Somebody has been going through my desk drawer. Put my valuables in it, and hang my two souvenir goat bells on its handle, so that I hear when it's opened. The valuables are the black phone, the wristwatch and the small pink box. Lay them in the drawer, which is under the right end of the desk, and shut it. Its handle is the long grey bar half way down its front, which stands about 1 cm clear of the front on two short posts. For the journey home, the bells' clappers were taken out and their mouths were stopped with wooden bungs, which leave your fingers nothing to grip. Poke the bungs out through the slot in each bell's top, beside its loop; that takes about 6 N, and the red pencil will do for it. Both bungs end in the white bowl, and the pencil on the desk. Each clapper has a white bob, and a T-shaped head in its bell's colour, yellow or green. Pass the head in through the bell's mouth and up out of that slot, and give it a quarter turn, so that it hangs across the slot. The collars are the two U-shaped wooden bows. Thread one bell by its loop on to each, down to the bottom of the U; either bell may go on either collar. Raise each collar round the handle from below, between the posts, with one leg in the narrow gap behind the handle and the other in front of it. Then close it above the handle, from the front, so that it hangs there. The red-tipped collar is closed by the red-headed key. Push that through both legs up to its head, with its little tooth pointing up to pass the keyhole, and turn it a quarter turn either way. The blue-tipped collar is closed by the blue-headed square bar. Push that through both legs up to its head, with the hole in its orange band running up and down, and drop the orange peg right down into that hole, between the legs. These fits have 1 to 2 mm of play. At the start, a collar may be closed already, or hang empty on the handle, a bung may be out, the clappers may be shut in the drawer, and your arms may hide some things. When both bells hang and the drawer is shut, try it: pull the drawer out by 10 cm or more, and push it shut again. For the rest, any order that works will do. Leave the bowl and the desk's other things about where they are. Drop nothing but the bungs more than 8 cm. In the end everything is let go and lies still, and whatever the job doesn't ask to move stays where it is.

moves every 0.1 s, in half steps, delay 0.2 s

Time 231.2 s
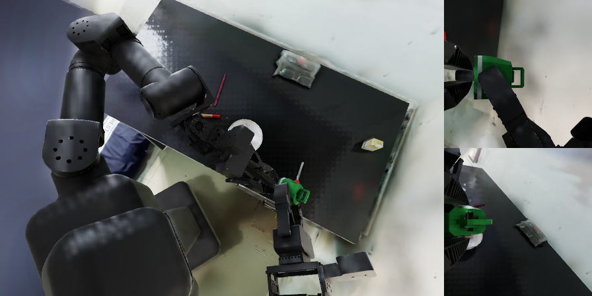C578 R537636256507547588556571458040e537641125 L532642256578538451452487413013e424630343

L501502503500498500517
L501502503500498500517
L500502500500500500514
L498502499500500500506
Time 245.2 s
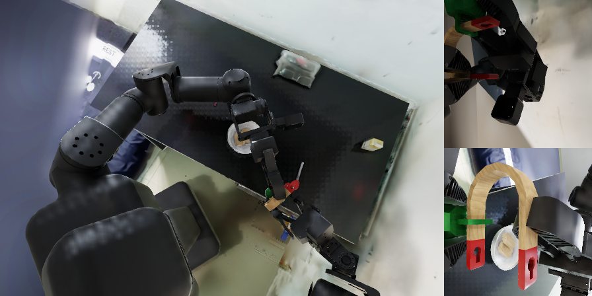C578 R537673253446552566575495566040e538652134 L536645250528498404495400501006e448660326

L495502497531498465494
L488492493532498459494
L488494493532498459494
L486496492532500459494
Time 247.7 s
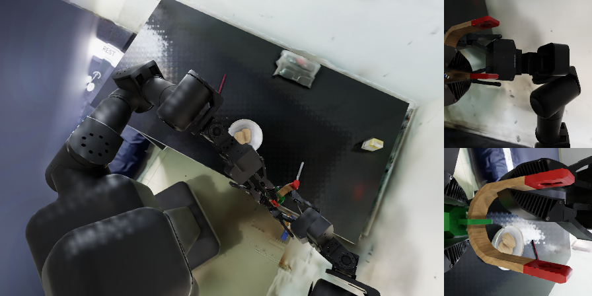C578 R537673253446552566575495566046e538652134 L533652246561538431424504435006e435662329

hold
hold
hold
hold
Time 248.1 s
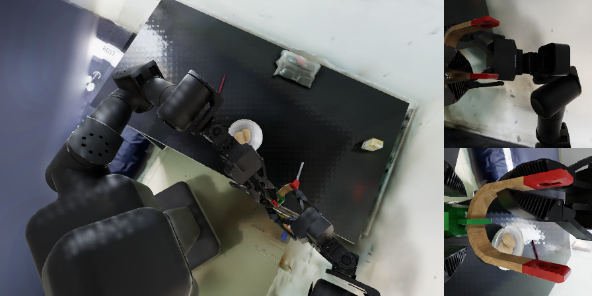C578 R537673253446552566575495566060e538651134 L533653246561538431424504435006e435662329

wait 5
R519482477
R538464453
R557456441
R559452438
R539470463 L491504492
R518492490 L482508487499502502494
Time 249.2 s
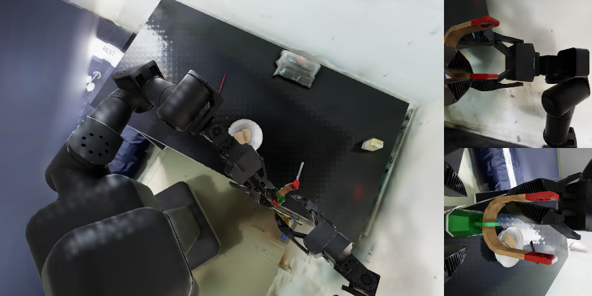C578 R543666244444552565574496567060e538647129 L533653246561538431424504435006e435662329

L471516478499506502494
L468518476501506503494
L452526464501508506494
L441532454501510506494
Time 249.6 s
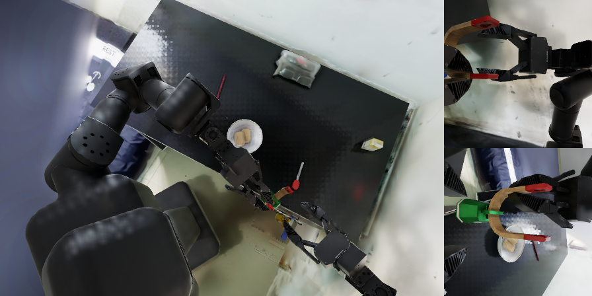C578 R547663241445552566575495566060e538644127 L529654243560538430423503436006e433663329

L441538454501510506494
L447538460500508504494
R510518511494524501500 L456550473501502503494
R520536521492546502500 L460562480501498503494
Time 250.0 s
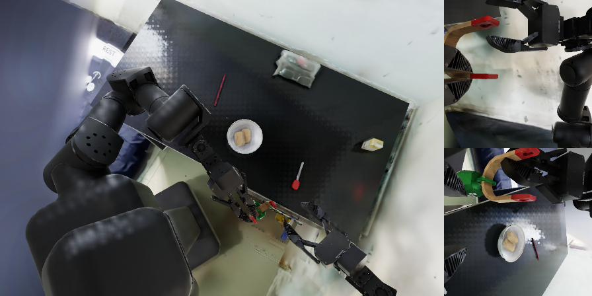C578 R547663241445552566575495566060e537644127 L519660235554540427419501441006e428664328

R515544521493550500496e477510476 L465568488500496504494
R514544523493550500500e480522487 L473566495498494503494
R511540523492548502493 L476566497498492503494
R510536522492544502495 L476566497500492504494
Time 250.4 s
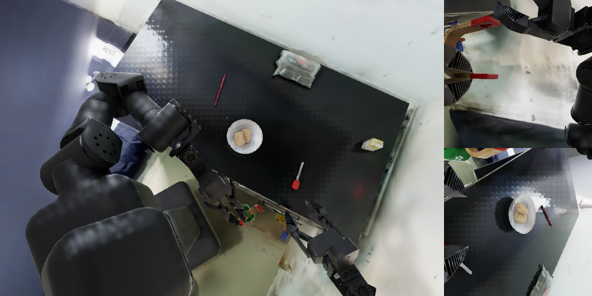C578 R552671246469555578593498538059e534645123 L513671233557541429421502438006e416665327

R510532522494540501493 L479560496500492504494
R511530521496540500495 L482558498498490503494
R509530520494538501494 L486554501498490503494
R507528519494536501500 L486552501498488503494e472492497
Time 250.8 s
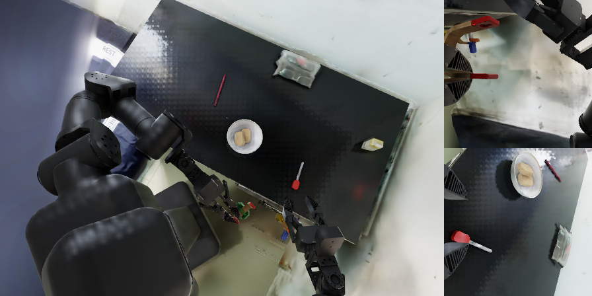C578 R556679250497559580600500504052e532652126 L510683234562541433426502433006e406664325

R510524518496534500495 L489548503499486502494
R509522520497532501500 L487550502500486504494
R510524518496532502495 L492548502498484503494
R511526516496532502500 L494546501499482502494
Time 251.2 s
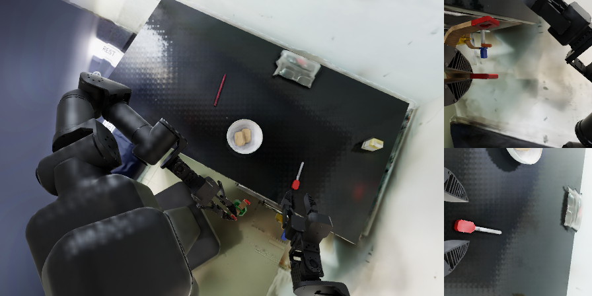C578 R559685254519563576597499477047e530665136 L509693236568541439433501426006e399663324

R505514510499518502500e497510517 L492548502499480502494
R498504503e516478482 L491548499498482503494
R505502496 L492532498498490503494
L496510495
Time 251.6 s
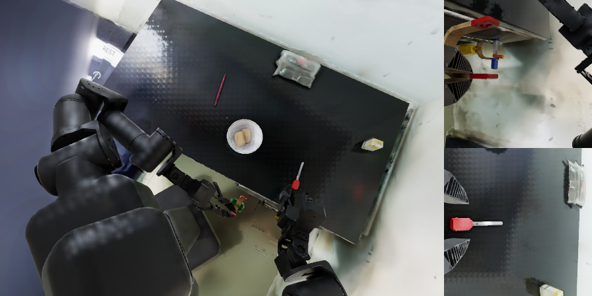C578 R561689257530564571592501460043e527673145 L509702237576541450444501417006e395665320

L498500496
L498500496
L498500496
hold
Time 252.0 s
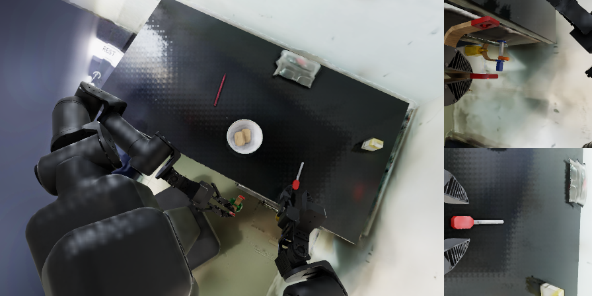C578 R561689257530564570592500460043e528671143 L508704237577541452447500415006e394666318

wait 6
R505516508
R509532512
R502528508
R499524506e505492491
R504522509e507490493
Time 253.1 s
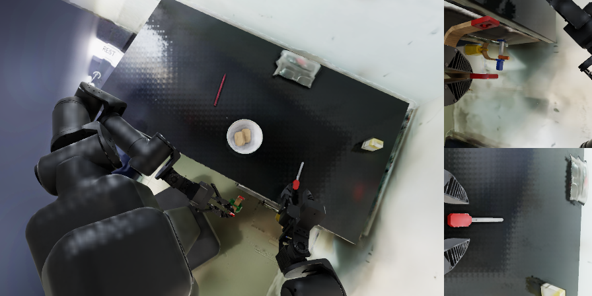C578 R562692258531564570592500460043e528671143 L508704237577541451447500415006e394666318

R505524508
R501518506500498500494
R501514506500498500494
R502514504500500500495
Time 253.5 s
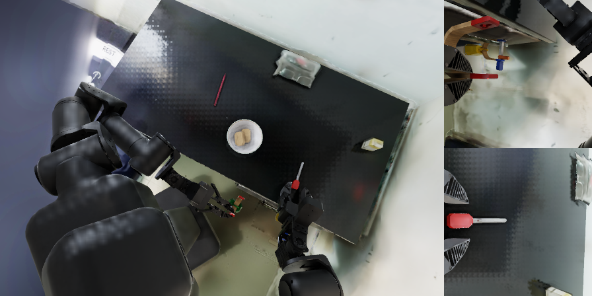C578 R563696260531564571592500460042e528670142 L508704237577541451447500415006e394666318

R501512503
R500512504499500502494
R500512504499500502494
R500510504
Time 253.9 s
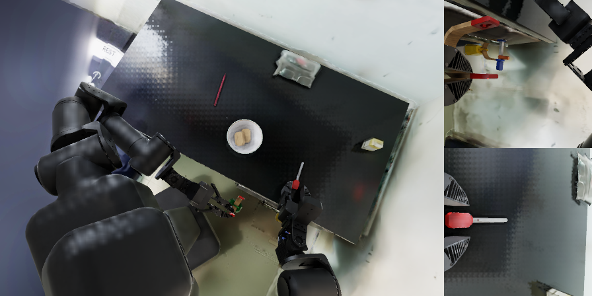C578 R564699261530564570592500460037e528670142 L508704237577541451447500415006e394666318

R498506503500500500489
R499504502500500500490
R499500502500500500492
hold
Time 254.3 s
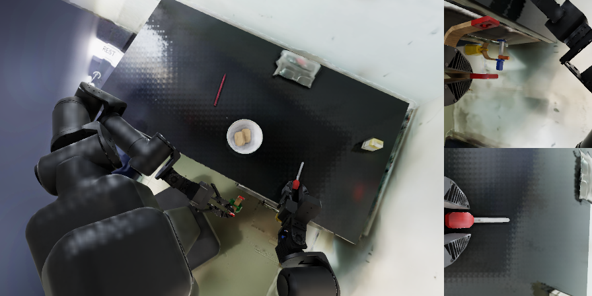C578 R564700261531564570592500460028e528671142 L508704237577541451447500415006e394666318

hold
hold
hold
R499500502500498500476
R500500500500500500476
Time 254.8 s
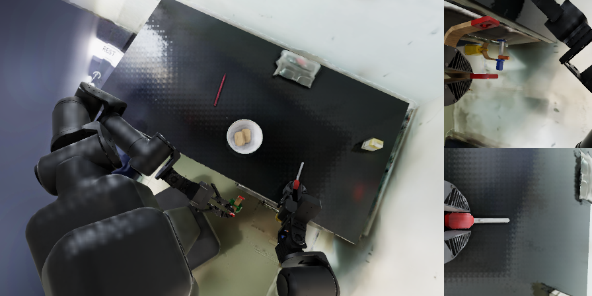C578 R564700261531564570592500460023e528671143 L508704237577541451447500415006e394666318

R501502498500500500481
R498502499500500500481
R501500498500500500481
hold
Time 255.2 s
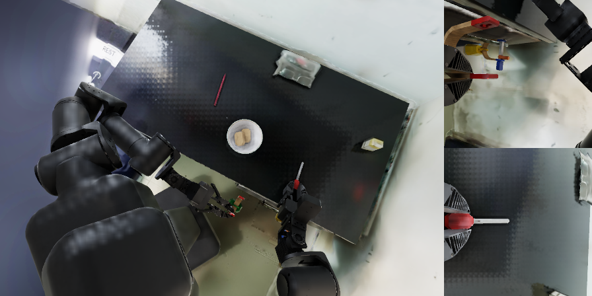C578 R564700261530564571592500461019e528671143 L508704237577541451447500415006e393666318

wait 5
L502498497e497504493
L506496487498502496494e486518473
L510492483494500491494e471532444
L512502488495496492494e455536421
L506516499497492498494e445532403
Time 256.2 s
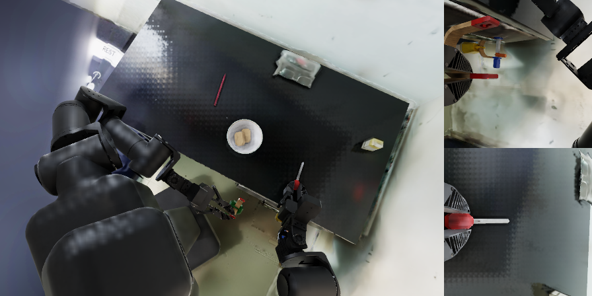C578 R564700261530564571592500461019e528671143 L509703235577539450446501416006e391669313

L497532512500488504494e440520395
L487546525502488508494e442506399
L482548526504490509494e451496416
L485536521502492508494e470494446
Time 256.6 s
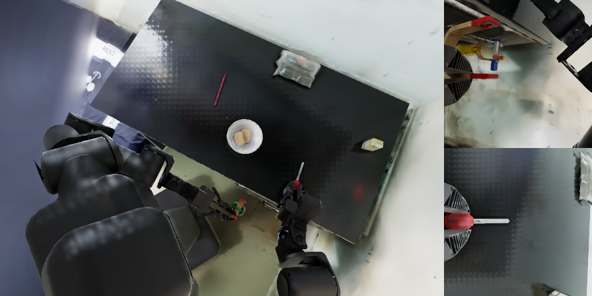C578 R564700261530564571592500461019e528671143 L510706235580537454450501414006e382675295

L492516509500496504494e488496478
L500504504
hold
hold
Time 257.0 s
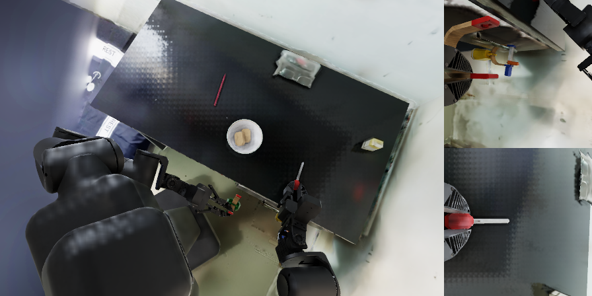C578 R564700261530564571592500461019e528671143 L507712238580541457453500412006e376674285

hold
R499470502 L510536504500498500494
R499440502 L520570503500496500494
R503418499514500492490 L519590500502494501494
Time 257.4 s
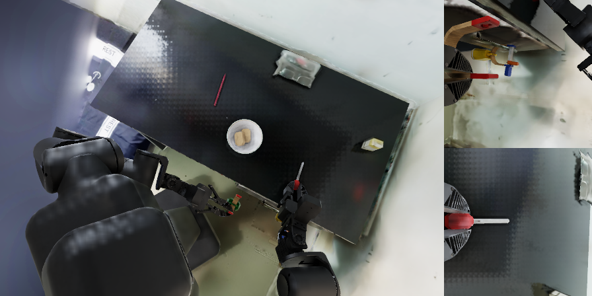C578 R563700261530565570592500461019e528670142 L508713238581541458453500411006e376675285

R501418494527498486490 L522586499
R464454466526490488490 L518580497499496502494
R430484445522482490490 L519572500
R419508436515482495490 L515566498500496500494
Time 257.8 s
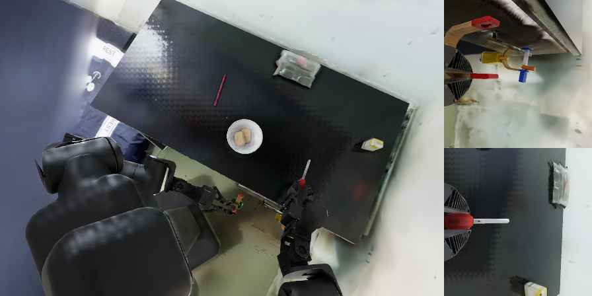C578 R562685260532553578593500463019e526668136 L512729238582541461457500410006e381679281

R423516434508484498490 L516562500
R431518437504488500490 L515558498500498500494
R436520440502490504490e446438432 L516552500500496500494
R446518446500492504490e450448448 L515540498
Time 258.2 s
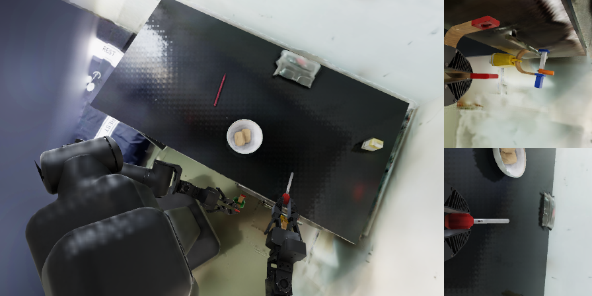C578 R548684247524543587597500474019e514656113 L516743238583541463459500409006e387684278

R460516450499496506490 L515530495
R464514452 L517522496
R465516450498498503490 L515522495
R455526423496502510490 L529522487500498500494
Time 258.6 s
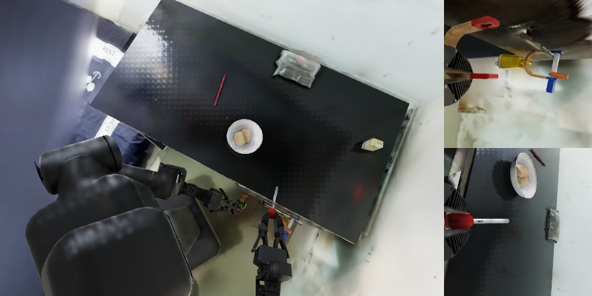C578 R538687237518543589598503479019e502645102 L519751238584541464460500408006e392687275

R452538395494508510490 L542520481
R464564386488516509490 L554508477
R481582392483520508490 L556502478e553518502
R499604410481520505490 L558496474e552516506
